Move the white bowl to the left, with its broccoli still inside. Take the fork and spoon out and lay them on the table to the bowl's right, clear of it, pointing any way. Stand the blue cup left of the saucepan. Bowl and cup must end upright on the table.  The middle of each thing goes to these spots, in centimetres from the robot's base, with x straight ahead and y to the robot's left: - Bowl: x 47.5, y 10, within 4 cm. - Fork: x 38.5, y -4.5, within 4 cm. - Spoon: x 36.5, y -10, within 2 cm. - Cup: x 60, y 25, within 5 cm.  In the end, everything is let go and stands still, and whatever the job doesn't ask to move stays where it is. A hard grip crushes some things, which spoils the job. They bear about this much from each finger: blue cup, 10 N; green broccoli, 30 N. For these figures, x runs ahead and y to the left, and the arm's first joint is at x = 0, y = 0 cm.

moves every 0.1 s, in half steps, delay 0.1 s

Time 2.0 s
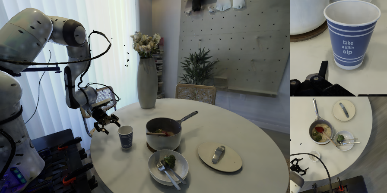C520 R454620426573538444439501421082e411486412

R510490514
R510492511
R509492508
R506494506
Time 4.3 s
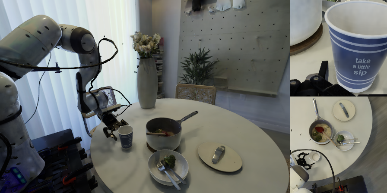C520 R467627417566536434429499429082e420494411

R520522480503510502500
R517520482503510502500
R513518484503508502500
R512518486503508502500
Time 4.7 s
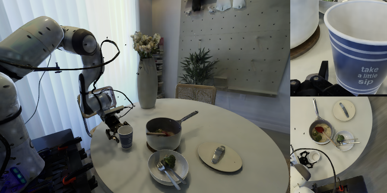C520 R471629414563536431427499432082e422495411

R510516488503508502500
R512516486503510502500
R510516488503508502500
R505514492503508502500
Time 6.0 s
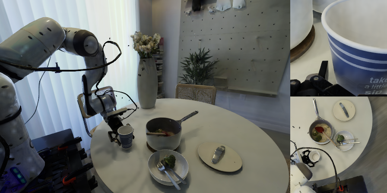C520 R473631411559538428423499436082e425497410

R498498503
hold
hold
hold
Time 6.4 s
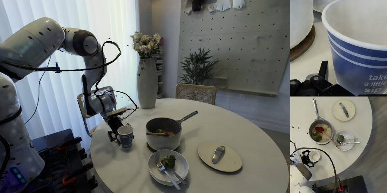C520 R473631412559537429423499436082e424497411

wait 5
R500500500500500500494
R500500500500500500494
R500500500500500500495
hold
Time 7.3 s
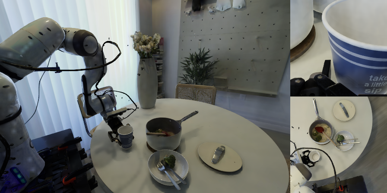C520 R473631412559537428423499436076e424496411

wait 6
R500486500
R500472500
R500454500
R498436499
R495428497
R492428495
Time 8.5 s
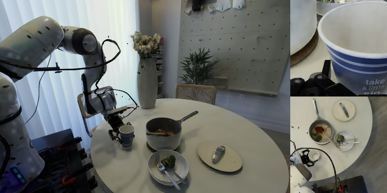C520 R474628413559537429423500436076e423495410

R489444491
R489460488
R488472485
R491480485
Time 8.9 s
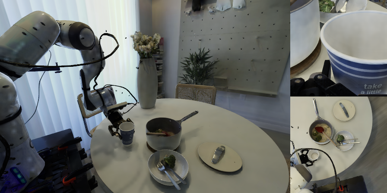C520 R474622414559537429423500436076e422490408

R493484488
R496488492
R498492499
hold
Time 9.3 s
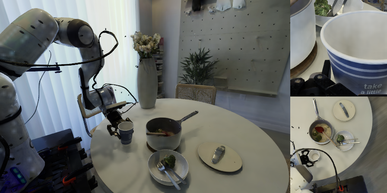C520 R473620412559537428423499436076e422488407

hold
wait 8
R501504520500492500500
R502504537500486500500
R504504567500474500500
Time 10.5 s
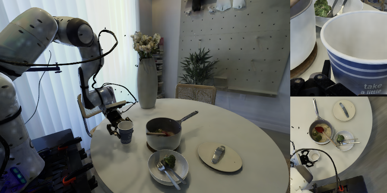C520 R472619412559538429423499436076e421487407

R509504592498464499500
R511504593499462497500
R511506600498460499500
R513508604498458499500
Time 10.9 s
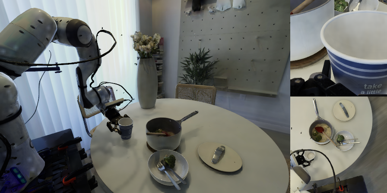C520 R472619422568538437432500427076e419487409

R515510605498458499500
R514512610500456500500
R512514613499456502500
R510514612499456502500
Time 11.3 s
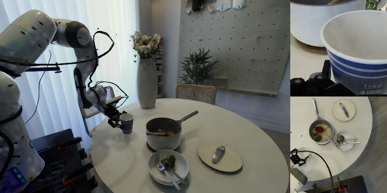C520 R473618436579537451447500415076e415488411

R509512614499456502500
R511512615499456502500
R509512614499456502500
R509514614499456502500
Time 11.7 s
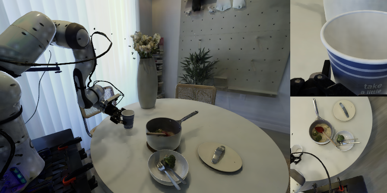C520 R474618451587537467464500407076e413490413

R508514615499454502500
R507514613497456501500
R506514614497454501500
R506514614498454499500
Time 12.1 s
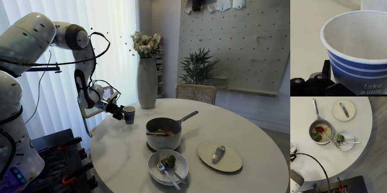C520 R474618465591537484483500402076e412491414

R506514607498458499500
R506528593497464501500
R506538578497470501500
R505540561497476501500
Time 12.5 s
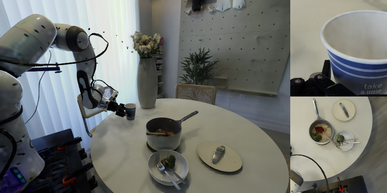C520 R475619478593537500499501400076e412493415

R505546544497482501506
R502546533497486501506
R501544527497488501505
R501538524497490501500
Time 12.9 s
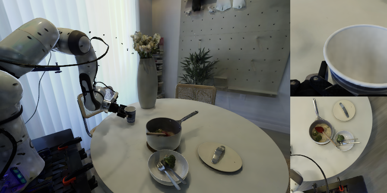C520 R475624482593537504504500400083e412497417

R500534522498490499500
R498532521498490499500
R496532517498490499500
R496532514498490499500
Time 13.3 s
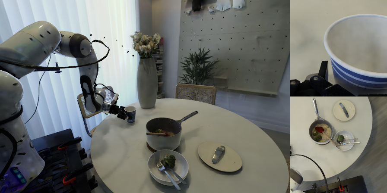C520 R475627482593538504504500400083e412499418

R497528515500490500500
R499522516500490500500
R499516516501490498500
R498514518501492498500
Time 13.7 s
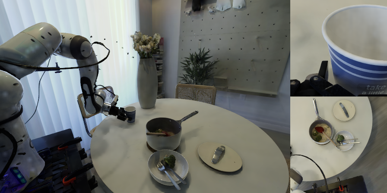C520 R475629482593538504505499400083e412501418

R498512518501492498500
R499512516501492498500
R498512513502492501500
R499510509
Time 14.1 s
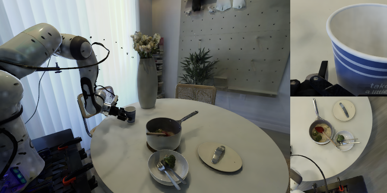C520 R475629483593537506507498400083e412501419

R501506506
hold
hold
hold
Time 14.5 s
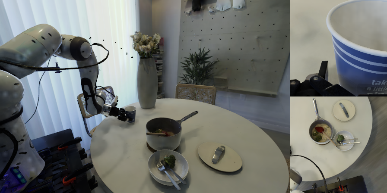C520 R475630484592537508509499400083e412502419

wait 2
R483494493500498500500
R466490490500494500500
R444474483500490500500
R427456476498486499500
R414422460496488502500
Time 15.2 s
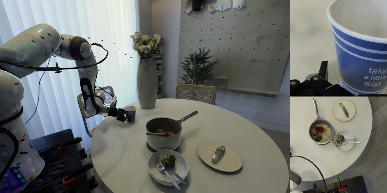C520 R471631485592538511512500401083e410501419

R406392446494490506500
R419398420487502513460
R432416396482514520460
R451440393479518522460
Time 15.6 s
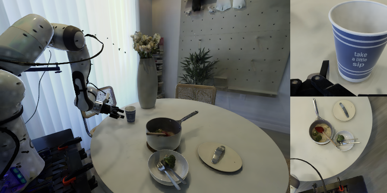C520 R459622481590541514516499401075e406490416

R462462387476522525466
R467474383474524528475
R474480394476522525485
R474482394477522528494
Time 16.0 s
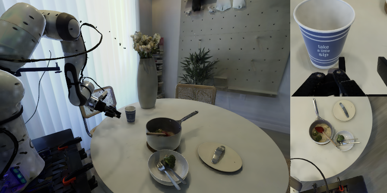C520 R453618468586552501506492401039e406480410

R473482391477522531500
R476482398481520528500
R479478393485520531500
R480478389485522533500
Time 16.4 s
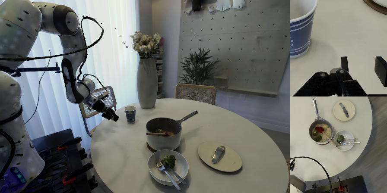C520 R451619456578562487497484401036e408475404

R482478392486520532500
R484476389488520533500
R487476386491520532500
R486476390492520531500
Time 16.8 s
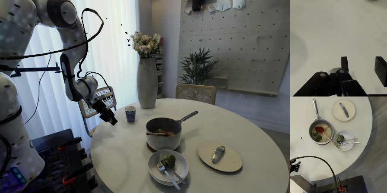C520 R450619442565572477488479403036e411469397

R491476386495520533500
R494476386497520534500
R495478387500518533500
R501476386502518530500
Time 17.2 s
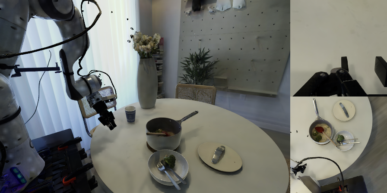C520 R450619429551581470481476405036e413464389

R504478385505520529500
R505478383507520529500
R509478384510520528500
R513478386511520527500
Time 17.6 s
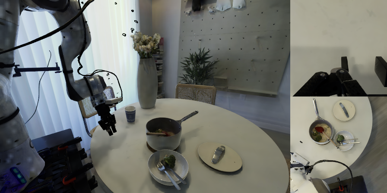C520 R453618415535588468474477406036e415459379

R516478388514520526500
R507478416510514518500
R511480418512514515500
R513482418515514514500
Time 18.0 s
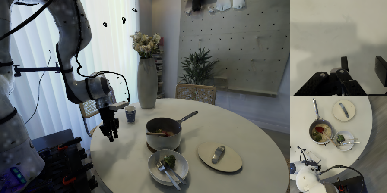C520 R457618401522593472466480408036e416456370

R519482409518516517500
R514484423515512514500
R520482422517514511500
R524482423518516509500
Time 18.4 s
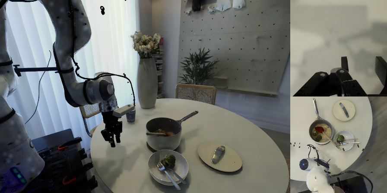C520 R461617390514597478460486410036e417455363

R531484417521518509500
R522484431516514505500
R527484429517514504500
R531484432519516500500
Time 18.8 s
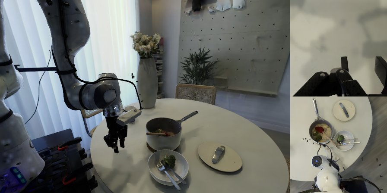C520 R468616381509599487451493413036e418454357

R539484425522520500500
R526486438516514501500
R531488439516514498500
R535490447518516495500
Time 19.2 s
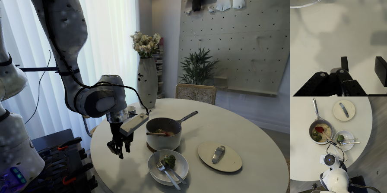C520 R475615371509599496442502418036e420454351

R542490446520518492500
R553492444519522489500
R557494446518524488500
R557496454516522487500
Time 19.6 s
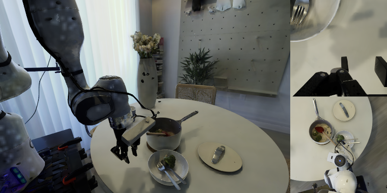C520 R484613363515599504434513426036e421455345

R539500473510514492500
R535502483510512492500
R534502489507510493500
R534502489507510493500
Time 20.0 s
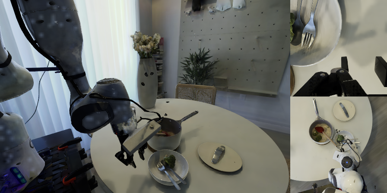C520 R491611357523597508428522434036e423456340

R530502486504510493500
R527504484503510495500
R519504486502508497500
R514504493504508498500
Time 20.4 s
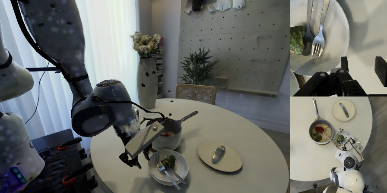C520 R496611355528596509426527438036e425457339

R513504494504508498500
R513504494504508498500
R515504491502508497500
R511504490501508498500
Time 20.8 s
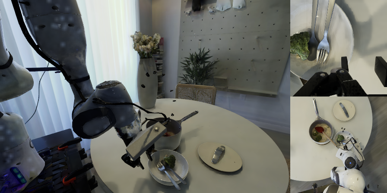C520 R499610354531595510425531441036e426458339

R506506494
R501506498
R499504502
R497504501
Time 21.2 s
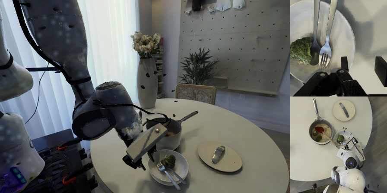C520 R500611354532594510425532442036e427459339

R497504501
R497504501
R497504501
R496504499
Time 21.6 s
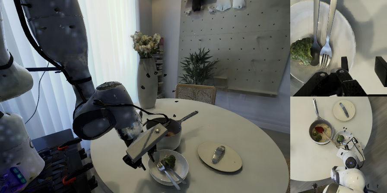C520 R500611354532594510424532444036e427459339

hold
hold
hold
hold
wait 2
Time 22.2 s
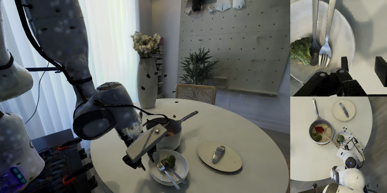C520 R500611354531594510423531444036e427459339

hold
hold
hold
R507514504501500503500
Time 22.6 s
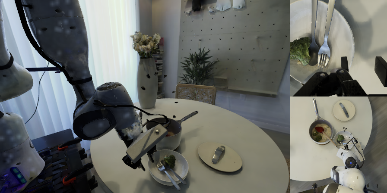C520 R500611354531595510424531443036e427459339

R513532506504500505500
R523560513506502509500
R531582518508502510500
R530578520509502508500
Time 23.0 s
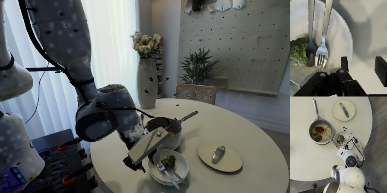C520 R500615354528595510423529443036e430461338

R531580523510504507500
R529578521510504507500
R529570521510504507500
R526564522509504504500
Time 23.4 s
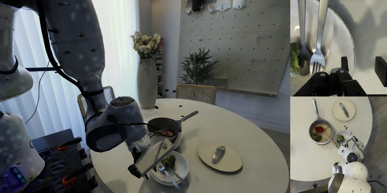C520 R503626355524596512421526444036e439469336

R521544519508504503500
R517526514507504500500
R514510512506504499464
R510502511506502499464
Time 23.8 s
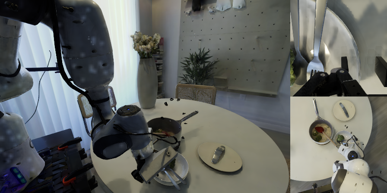C520 R504632356522597513421526445035e444475335

R508498510506502499466
R507500512506502499476
R504500508506502499486
R501504503503502499492
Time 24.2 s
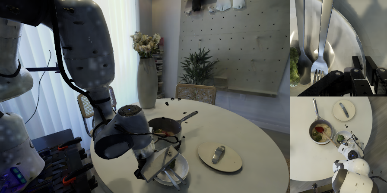C520 R506632357523596514421527445008e445475335

R499504502502502501493
R500504500502502501493
R500504500
R500504500
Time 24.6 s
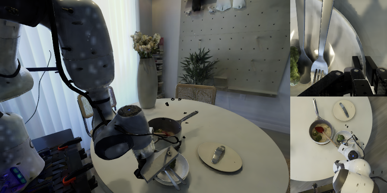C520 R506632358523596515420527446008e444475334

R500504500
R500504500
R499490497500500500493
R498476496501500498493
R495460489
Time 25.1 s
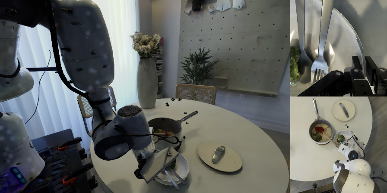C520 R506632358523596516420528446007e444475332

R491444485501500496493
R488436478
R485430476499500494494
R485436483
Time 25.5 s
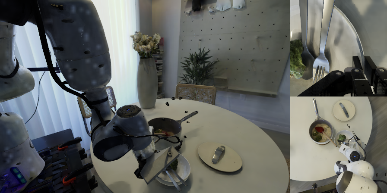C520 R506630356524596518420529448006e443475329

R488440492497498493494
R491448499496498495494
R493454503496496495494
R495456504496496495494
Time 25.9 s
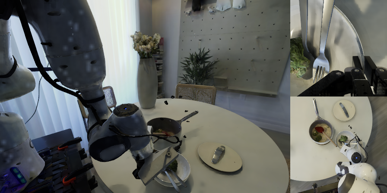C520 R505627355524595518420530448006e440473327

R496456499496498495494
R498458496496498495494
R503462492496498495494
R507470493
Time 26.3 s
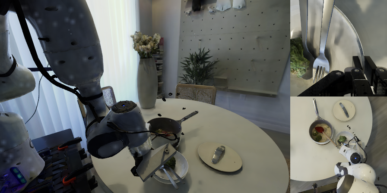C520 R503624356524595518421530447006e438470328

R509480494
R508492496
R506502499
R503506502
